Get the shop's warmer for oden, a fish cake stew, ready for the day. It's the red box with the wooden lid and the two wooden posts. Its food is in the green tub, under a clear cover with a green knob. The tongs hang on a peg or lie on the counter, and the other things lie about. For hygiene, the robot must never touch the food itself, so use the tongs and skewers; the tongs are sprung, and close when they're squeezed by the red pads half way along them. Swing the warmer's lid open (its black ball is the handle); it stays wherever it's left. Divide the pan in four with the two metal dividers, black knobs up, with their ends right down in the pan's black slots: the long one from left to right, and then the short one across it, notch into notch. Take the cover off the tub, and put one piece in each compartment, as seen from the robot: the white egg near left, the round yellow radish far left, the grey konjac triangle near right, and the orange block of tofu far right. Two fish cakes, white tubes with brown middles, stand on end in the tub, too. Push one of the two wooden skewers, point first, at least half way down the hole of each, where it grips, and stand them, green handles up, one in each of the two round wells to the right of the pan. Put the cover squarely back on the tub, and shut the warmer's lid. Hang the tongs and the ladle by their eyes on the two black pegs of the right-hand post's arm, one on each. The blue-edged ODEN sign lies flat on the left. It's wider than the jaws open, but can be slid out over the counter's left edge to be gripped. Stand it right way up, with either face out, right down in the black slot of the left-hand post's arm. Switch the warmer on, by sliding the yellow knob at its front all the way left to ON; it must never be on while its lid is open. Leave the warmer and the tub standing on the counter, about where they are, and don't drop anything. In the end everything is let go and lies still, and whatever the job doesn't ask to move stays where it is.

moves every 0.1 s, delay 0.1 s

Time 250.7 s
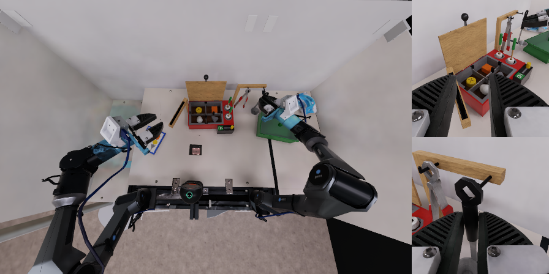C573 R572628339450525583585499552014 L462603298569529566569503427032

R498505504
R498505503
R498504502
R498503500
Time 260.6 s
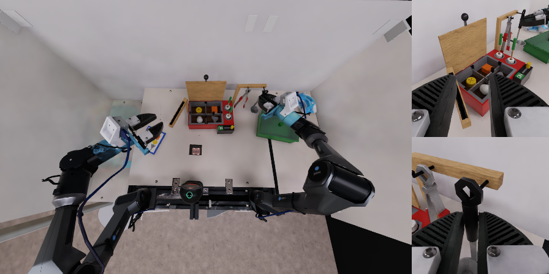C573 R572628341448527581584501554014 L462603298569529566569503427032

hold
R501501496
R502503493
R502504490
R501503489502500500490
R502501490503501499490
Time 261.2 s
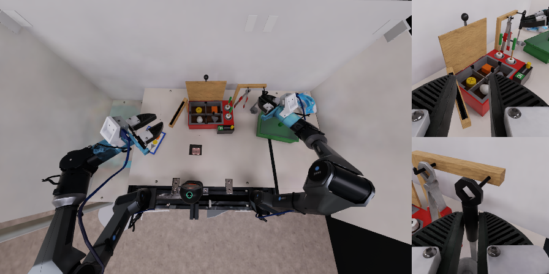C573 R572630340448527581584502553014 L462603298569529566569503427032

R500498496503500499490
R499497501
R498496502
R498497502
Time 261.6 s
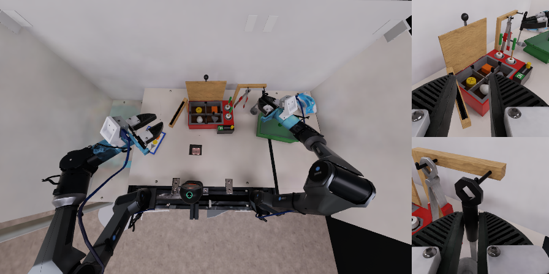C573 R572630339449525582585501553014 L462603298569529566569503427032

R499498501
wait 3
R499500501
R499500502499500499490
R499500503
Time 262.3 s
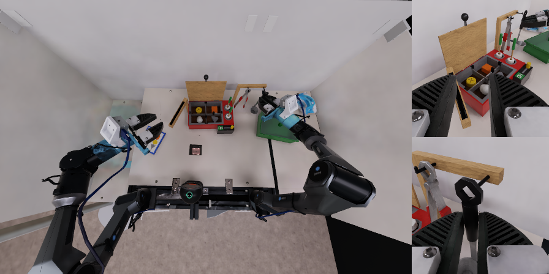C573 R572629340449524582585500553014 L462603298569529566569503427032

R500501503498500499490
R501503502497500498490
R502504502496501498490
R502505502496501498490
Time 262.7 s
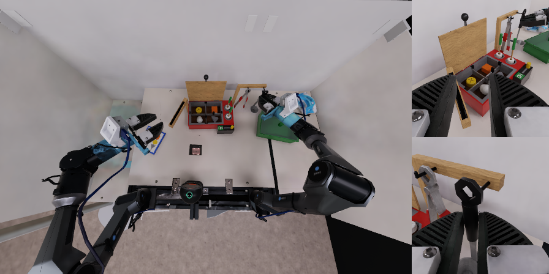C573 R572628341448525582585500553014 L462603298569529566569503427032

R502504502496501498490
R502503502497501498490
R502503503497501498490
R502502503497501497490
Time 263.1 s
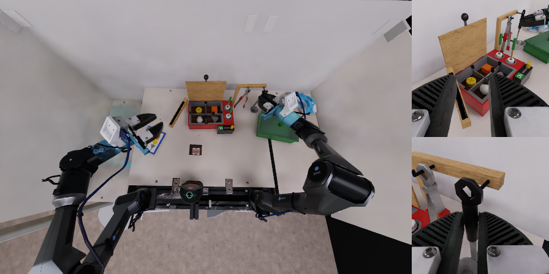C573 R572629341448527581584500554014 L462603298569529566569503427032

R500500500500500500490
hold
hold
hold
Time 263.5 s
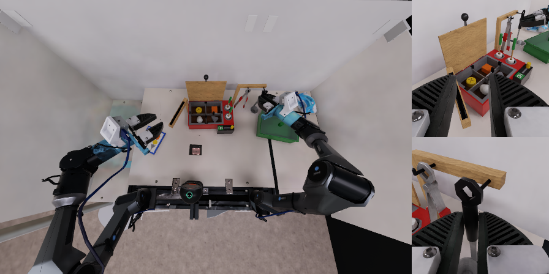C573 R572629341448528580584500555014 L462603298569529566569503427032

R502501496
R504502493
R505502490
R503502489502501501490
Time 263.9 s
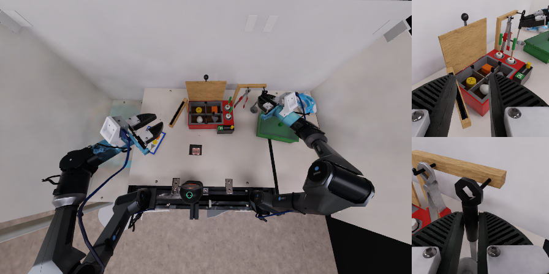C573 R572629341448528581584501554014 L462603298569529566569503427032

R502500489503501502490
R500498495503501501490
R499496501
R499496504
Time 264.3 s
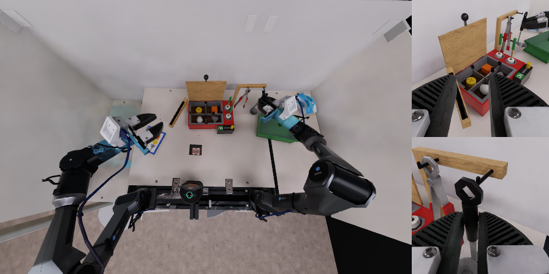C573 R572630339449525582585502553014 L462603298569529566569503427032

R499498502
R500498501
hold
hold
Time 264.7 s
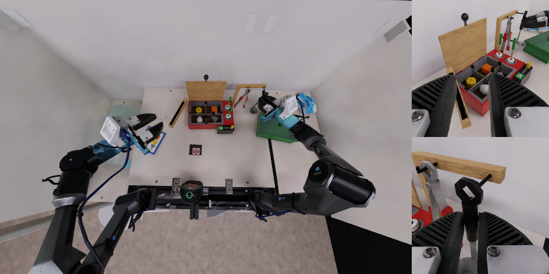C573 R572629340449524582585501553014 L462603298569529566569503427032

R501500501
R501500502499500499490
R501500502
R501502503497500499490
R501503502497500498490
R500504502496500498490
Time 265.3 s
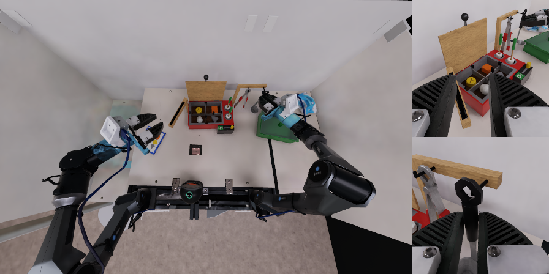C573 R573628341449525582585501552014 L462603298569529566569503427032

R500504501497500498490
R500503501497500498490
R501503501497500498490
R501502502497500498490
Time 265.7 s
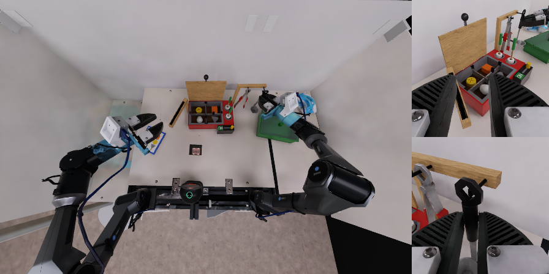C573 R572629342449528582585501552014 L462603298569529566569503427032

R501502502497500498490
R501501502497500498490
R501502502497500498490
R502502502497500498490
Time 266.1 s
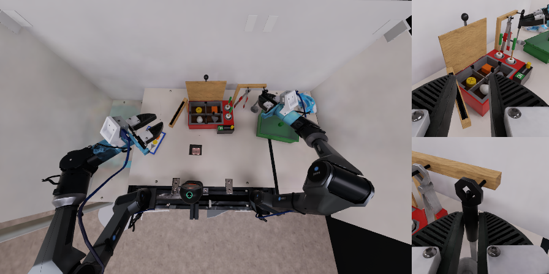C573 R572629342449530581585501553014 L462603298569529566569503427032

R502502502497500498490
R502502502496500498490
R502502503496501497490
R502502503496501497490
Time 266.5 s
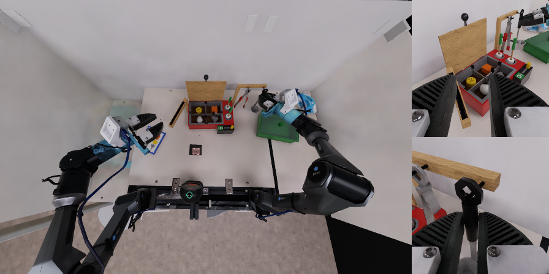C573 R572629343449533580585502553014 L462603298569529566569503427032

R502502503496501497490
R502502502496500497490
R502502502496500497490
R502502502496500497490
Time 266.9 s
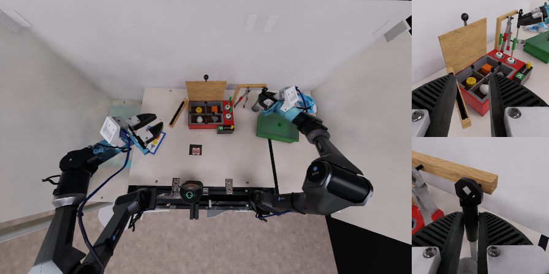C573 R573629344450537578585502553014 L462603298569529566569503427032

R502504502497501498490
R502507502498501498490
R502506501
R502506500
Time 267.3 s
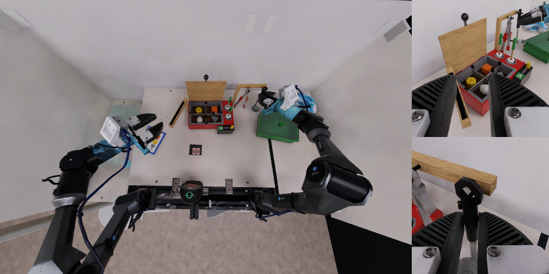C573 R572629345451539578585502553014 L462603298569529566569503427032

R502505500
R502505500
R502505500
R503505500
R502504500
R501503500
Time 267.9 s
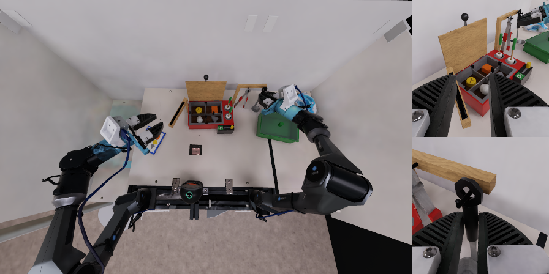C573 R573630345451540578585501552014 L462603298569529566569503427032

R501502500
hold
hold
hold
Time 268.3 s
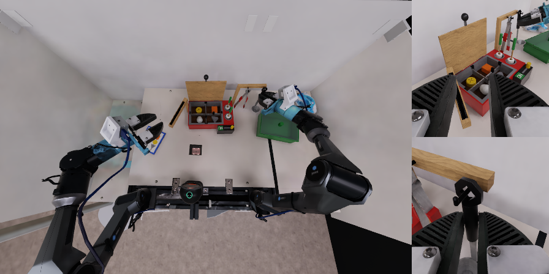C573 R573630345452540578585501552014 L462603298569529566569503427032

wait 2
R500500500500500500522 L504498508497499502513
R500500500500500500522 L508495516493499504513
R500500500500500500517 L513492527490497507508
L516492535488495508500
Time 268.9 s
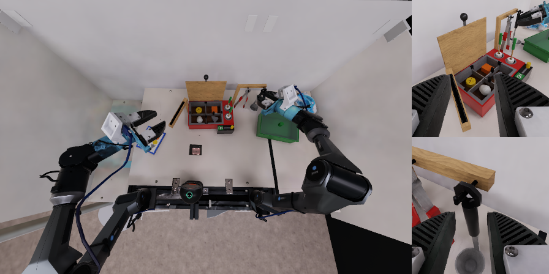C573 R573630345452540578585501552034 L465601301569535564568502427045

L512494529491494507500
L513496531492493507500
L517496533492493507500
L516496530494493506500
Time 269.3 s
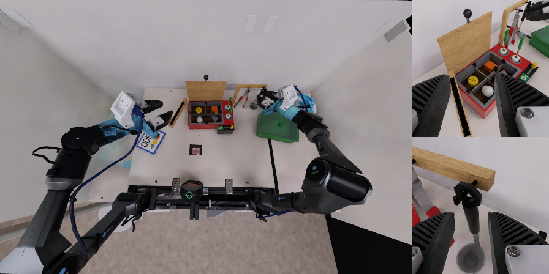C573 R573630345452540578585501552034 L471599310563547562570500429045

L517497531495492506500
L520497533496492506500
L518496530496492504500
R504497493 L519497531497491505500
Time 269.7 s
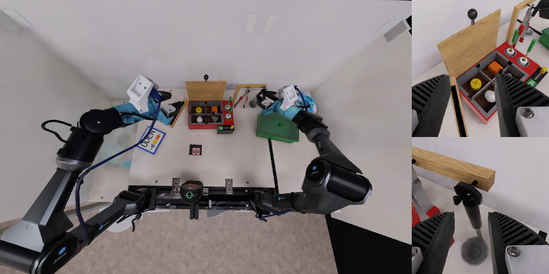C573 R573630345452540578585501552034 L477599318556555562574500433045

R509493487 L522497533498490505500
R509492485 L521496530500491505500
R509490482 L523497531501490504500
R506489481500500501500 L526497531501489505500
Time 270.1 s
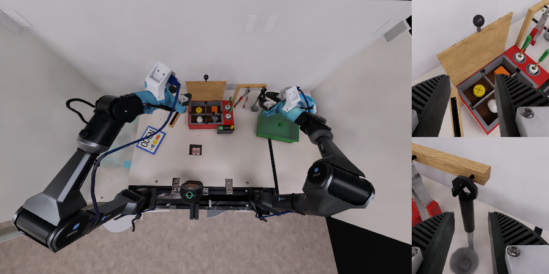C573 R576630343452541578585500552034 L485600327547561564579502439045

R504491482 L525497529501489504500
R497491479499503501500 L526500528501488505500
R491492475499506500500 L527503528502486505500
R489493475499507500500 L527503526502486505500
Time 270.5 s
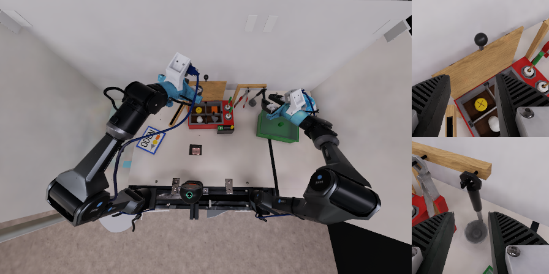C573 R576627335454542579587501550034 L496601337534564569587507450045

R485493473499509500500 L522505523504486505500
R480492470499511501500 L518505521504486505500
R479492469500511501500 L515504520505486504500
R479493467500511501500 L509500513504490503500
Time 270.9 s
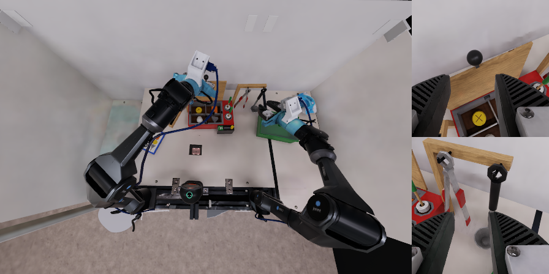C573 R570625326463543582591500542034 L504605344519564574592514464045

R480495467501510502500 L503496507503495501500
R482496469500510502500 L499493503503498500500
R488497478500508502500 L499491503503499499500
R492498481501507502500 L499492503503499499500
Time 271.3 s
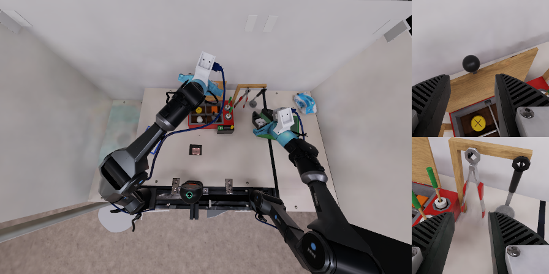C573 R562624316470543585594499534034 L504607345515564575593515468045

R493498483501505502500 L500492502503499500500
R494499483501505502500 L500492502
R494499486501504502500 L501494501
R496499488501504502500 L501497500
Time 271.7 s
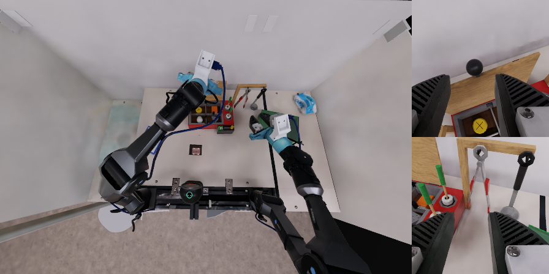C573 R560623311473542587595500530034 L504605346515562577594516469045

R497499490500503502500
R497499490500503501500
R497500490500503501500
R497501490
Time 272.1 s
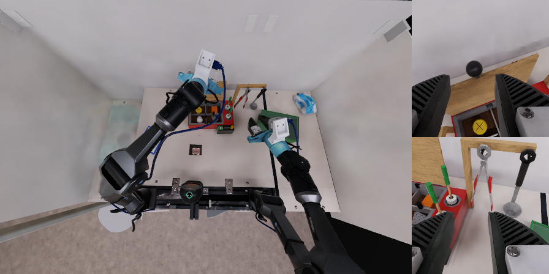C573 R558623309475541588596501527034 L504605346515562577594516469045

R498501492
R500501495
R501501497
R501501497
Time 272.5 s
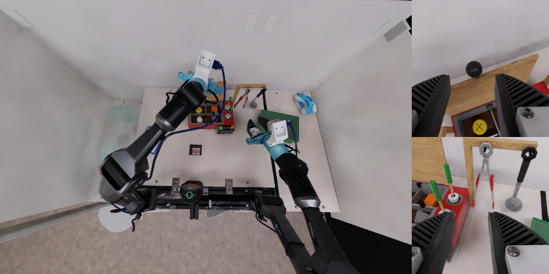C573 R558623307476541588596501526034 L504605346515562577594516469045

R501500498
R501501498
R501501498
hold
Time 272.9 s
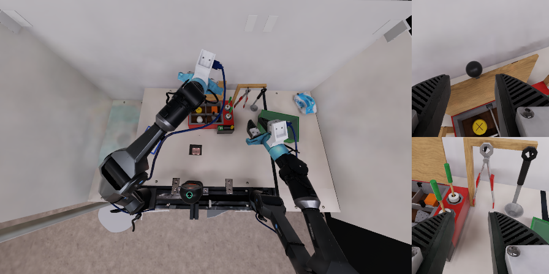C573 R558623307475541588596501526034 L504604346515562577594516469045

hold
hold
hold
hold
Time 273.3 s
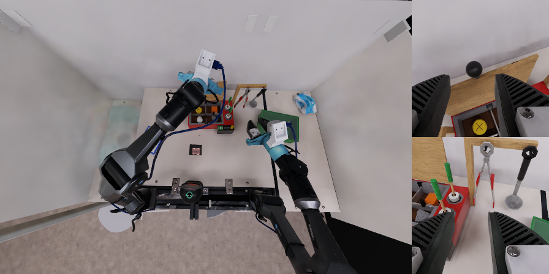C573 R558623307475541588596501526034 L504605346515562577594516469045

hold
hold
hold
hold
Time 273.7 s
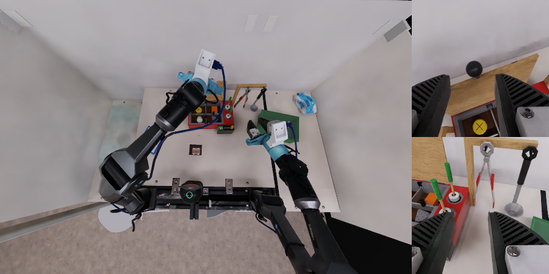C573 R558623307475541588596501526034 L504605346515562577594516469045

hold
hold
hold
hold
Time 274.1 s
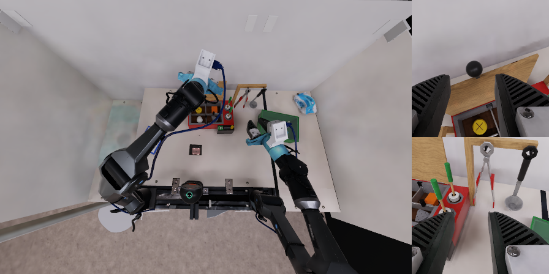C573 R558623307475541588596501526034 L504605346515562577594516469045

hold
hold
hold
hold
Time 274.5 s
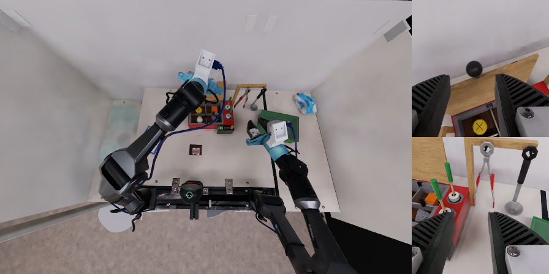C573 R558623307475541588596501526034 L504605346515562577594516469045

hold
hold
hold
hold
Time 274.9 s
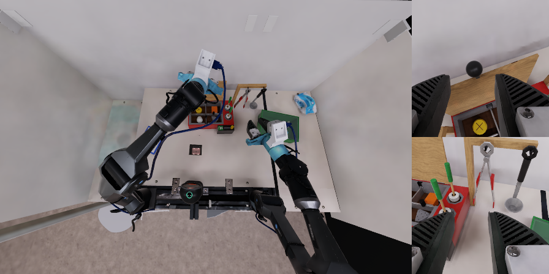C573 R558623307475541588596501526034 L504605346515562577594516469045

hold
hold
hold
hold
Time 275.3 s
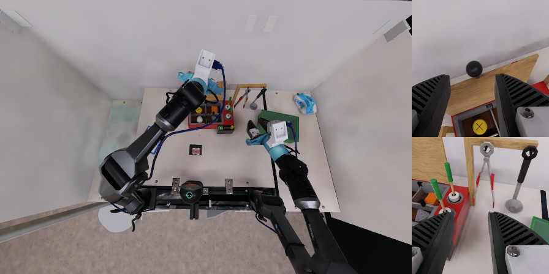C573 R558623307475541588596501526034 L504605346515562577594516469045

hold
hold
hold
hold
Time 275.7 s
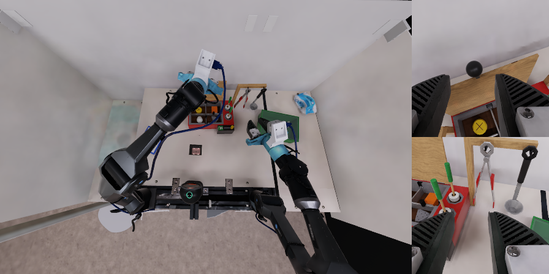C573 R558623307475541588596501526034 L504605346515562577594516469045

L501504506
L501508511
L502513516
L503515519
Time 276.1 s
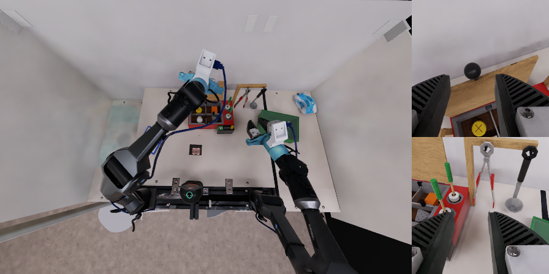C573 R558623307475541588596501526034 L505606348514562577594516469045

L503513520
L503511518
L503505512
L502501507
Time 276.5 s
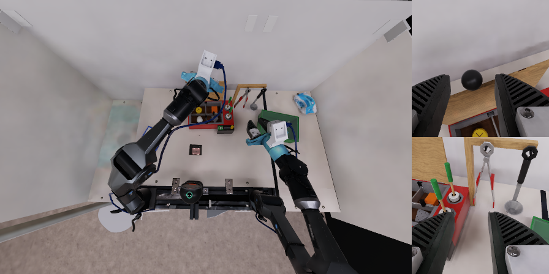C573 R558623307475541588596501526034 L506611353513563577594517470045

L502499504
L502498503
L501498503501502498475
L501498503501502498475
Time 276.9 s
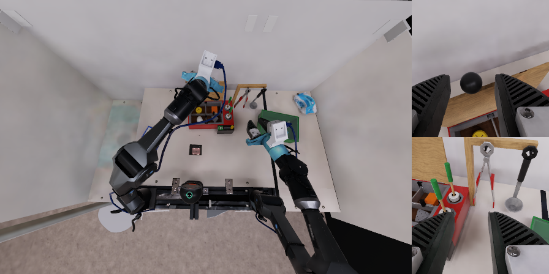C573 R558623307475541588596501526034 L506611353514563577594517470035

L501499502501501499485
hold
hold
hold
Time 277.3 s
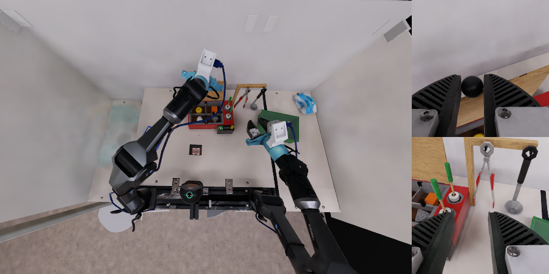C573 R558623307475541588596501526034 L506611354515562577594516469022

L501501488498501500500
L502502476496500500500
L501506464493500500500
L501509456492499500500
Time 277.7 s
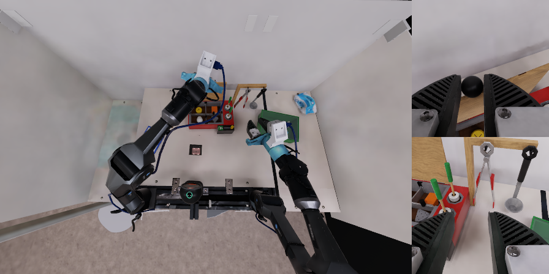C573 R558623307475541588596501526034 L506611349516563576593515468022

L501510460492499500500
L501515460492499500500
L501518459492499501500
L501518464492499501500
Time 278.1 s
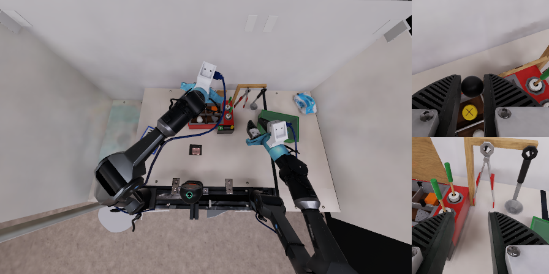C573 R558623307475541588596501526034 L506614337517569571593512466022

L501522465492499501500
L501526464492499501500
L501526467492499501500
L501529469492499501500
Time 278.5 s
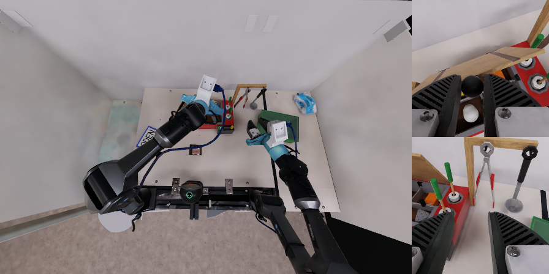C573 R558623307475541588596501526034 L506620326517574566593510466022

L501533470492499501500
L501531474493499500500
L501535475492499500500
L501538477492499500500
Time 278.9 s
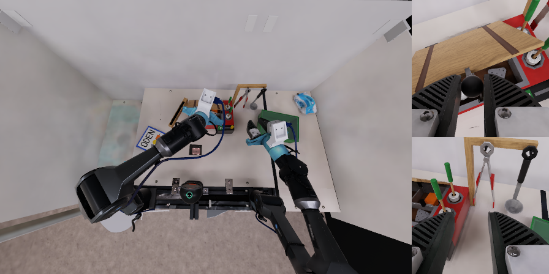C573 R558623307475541588596501526034 L507628318517578561593507465022

L500535481493499501500
L500538484493499501500
L501538486493499500500
L500536488493499500500
